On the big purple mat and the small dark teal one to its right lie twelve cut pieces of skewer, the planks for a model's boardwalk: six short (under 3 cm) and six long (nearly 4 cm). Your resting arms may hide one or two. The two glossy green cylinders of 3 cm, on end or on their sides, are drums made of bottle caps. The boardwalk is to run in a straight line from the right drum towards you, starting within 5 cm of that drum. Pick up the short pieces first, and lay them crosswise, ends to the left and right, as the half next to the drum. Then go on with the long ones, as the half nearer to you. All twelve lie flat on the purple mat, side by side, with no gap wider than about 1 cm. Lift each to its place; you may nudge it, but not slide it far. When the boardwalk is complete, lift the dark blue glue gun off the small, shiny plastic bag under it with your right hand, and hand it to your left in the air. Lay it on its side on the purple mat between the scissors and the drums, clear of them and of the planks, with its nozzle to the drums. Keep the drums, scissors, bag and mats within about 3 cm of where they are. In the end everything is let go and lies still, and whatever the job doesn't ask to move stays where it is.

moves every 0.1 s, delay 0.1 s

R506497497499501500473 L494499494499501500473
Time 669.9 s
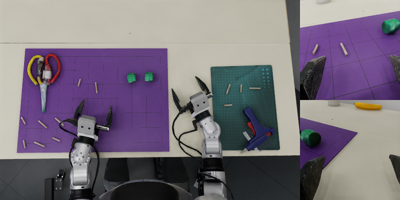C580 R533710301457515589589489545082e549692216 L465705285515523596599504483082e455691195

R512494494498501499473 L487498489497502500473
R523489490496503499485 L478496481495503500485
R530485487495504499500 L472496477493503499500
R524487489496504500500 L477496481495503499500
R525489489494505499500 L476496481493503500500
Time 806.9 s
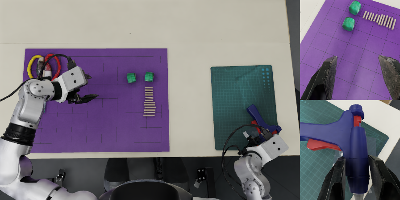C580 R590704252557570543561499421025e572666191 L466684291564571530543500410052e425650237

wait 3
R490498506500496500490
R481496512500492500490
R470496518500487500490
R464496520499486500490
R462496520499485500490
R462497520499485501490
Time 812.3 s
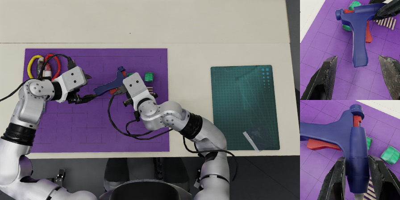C580 R490697294463570561584498554025e543672253 L466684291564571530543500410052e425650237

hold
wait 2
L503508500501499500500
L506515500501497500500
L508517500501497500500
L509508500
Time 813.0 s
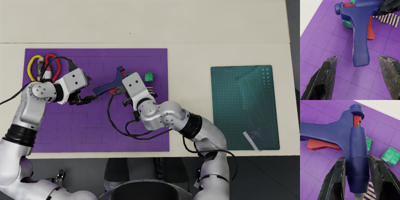C580 R490697294463570561584498554025e543672253 L466688291562571532545500411052e425651236

L507507500
L506508499500499499500
L506509499
L507508499500499499500
L506505499
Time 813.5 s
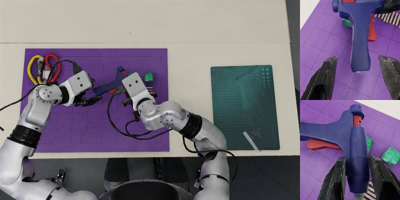C580 R490697294463570561584498554025e543672253 L468692291562571534547501412052e425653236

L505506499
L504507499
L503507499
L501506499
L501504499
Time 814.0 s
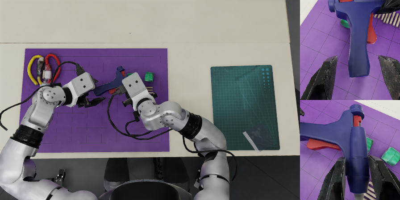C580 R490697294463570561584498554025e543672253 L469694291563570534547500412052e425655236

L501503499
L501502499
L501502499
L501502499
L501502500500500500460
L501501500500499500460
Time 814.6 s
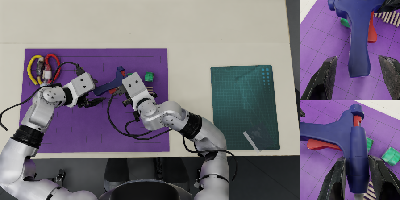C580 R490697294463570561584498554025e543672253 L469694291563570534548500412045e425655236

L501501500500500500474
L500500500500499500484
L499500500500500500484
L500500500500500500484
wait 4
R500500500500500500525
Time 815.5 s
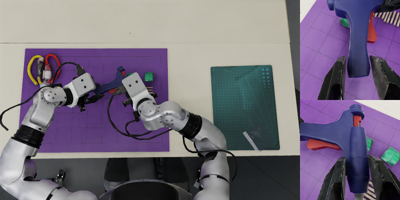C580 R490697294463570561584498554025e543672253 L470694291563570534548500412029e425655236

R500500500500500500525
R500500500500500500517
hold
hold
hold
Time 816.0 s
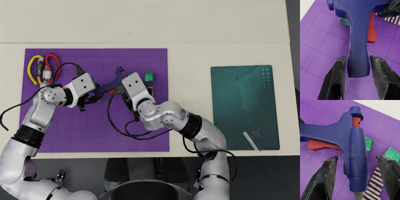C580 R490697294462570561584498554048e543672253 L469695291562571534548500412029e425655236

hold
R501495500
R501490499
R502481497
R504475495
R510481496500502500500e500500500 L496498501500496500490
R515490497500503501500e504506495 L492497501500492500490
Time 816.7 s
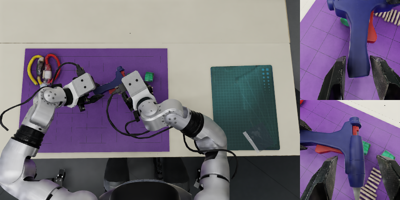C580 R491690294462569562584498554048e544670254 L469695291562571534548500412029e425655236

R527494500503506501500 L485496501500486499490
R537493501505508501500 L482496501499482499490
R527495500504506501500 L487497501499486499490
R526495499504505502500 L489498501500487499490
R531496500504507503500 L486500501500485499490
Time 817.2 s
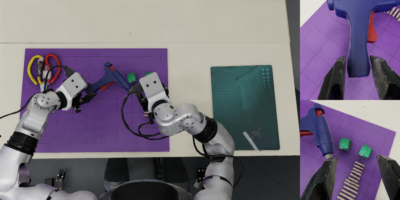C580 R502687293468565569589496546048e550673250 L463694293554571546565500424029e423653232

R530498500504506502500 L487500500500486500490
R529498501505506503500 L488502501500485499490
R534500502506508503500 L486505501500483499490
R528501502504507502500 L488504501499487500490
R527500502505506502500 L489506501500486500490
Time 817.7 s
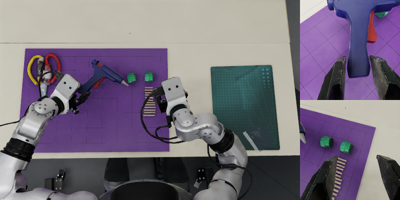C580 R516687293473560576593497536048e559675242 L457696294542571557580500441029e422653228

R531503502505507502500 L487510502500483500490
R538507502506509501500 L485517501500479499490
R536505503506508501500 L485518502501478500490
R536506504506508501500 L486521502501478499490
R536507503506508502500 L487521502501479500490
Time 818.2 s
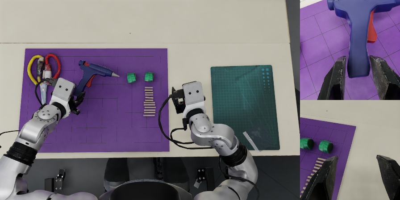C580 R531690293480553583597497525048e566677231 L450704296522572566595500469029e422656226

R524504502505506501500 L491519502501486500490
R512500502503503500500 L493517501500493500490
R503499501 L496513501
R502502499 L497513499
R503503499 L498511497
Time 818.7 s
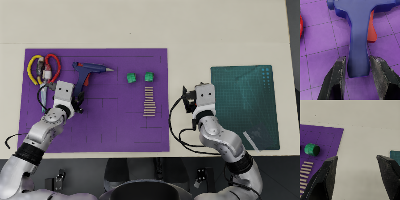C580 R536691294483549586598498520048e568678226 L448709298514571569598499481029e423661226

R502503499 L498510497
R502502499 L499508497
R502502499 L499507498
R501503499 L499505497
L499504497
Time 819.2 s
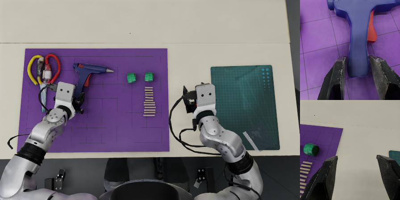C580 R537691294484549586598498520048e568677225 L448712298514571569598499482029e423663226

L500503497500501501522
L500503497500501501522
L500503497499501501516
L500503496
L500503497
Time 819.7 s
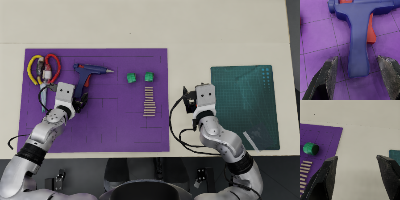C580 R537691294484549586598498520048e568677225 L448712298514570570598499481050e423663226

L500502498
L499502499
L499496498
L499491497
L499480493
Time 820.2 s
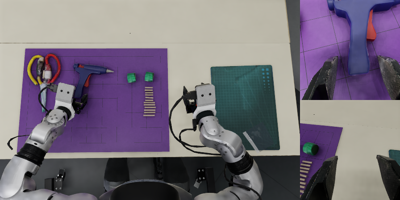C580 R537691294484549585598498520048e568677225 L447712297514571569598500480050e423662226

L500473492
L501479494
L503482493
L500483491
L499483491
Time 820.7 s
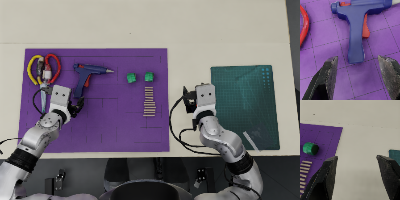C580 R537691294484549585598498520048e568677225 L446705292514572568598501480050e420655222

L502484495
L502489498
L500491498
L500492497
L499492496
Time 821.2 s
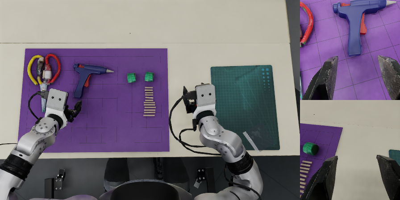C580 R537691294484549585598498520048e568678225 L446700289514572568598500480050e419649219

L500491496
L499491497
L500492498e500495495
L501495500e500500497
L501495502
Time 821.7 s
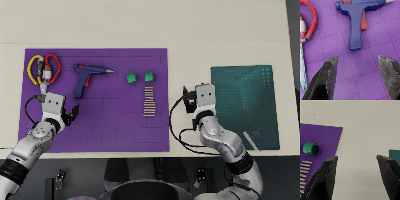C580 R537691294484549585598498520048e568678225 L445699286513572568598500481050e419645217

L500495504
L499497502
L499498502
L499498502
L499499502
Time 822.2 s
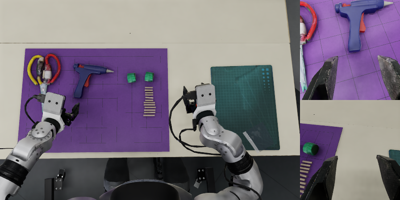C580 R537691294484549585598498520048e568678225 L445697287514571569598500480050e419645217

hold
hold
hold
hold
hold
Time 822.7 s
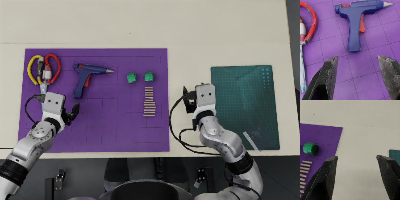C580 R537691294484549585598498520048e568678225 L445697287514571569598500480050e419645217

hold
hold
hold
hold
hold
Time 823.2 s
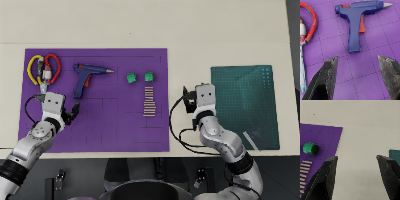C580 R537691294484549585598498520048e568678225 L445697287514571569598500481050e419645217

hold
hold
hold
hold
hold
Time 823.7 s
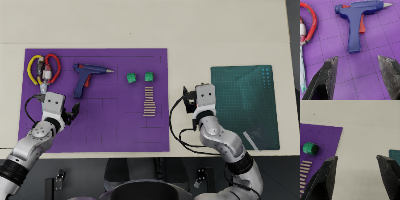C580 R537691294484549585598498520048e568678225 L445697287514571569598500481050e419645217

done
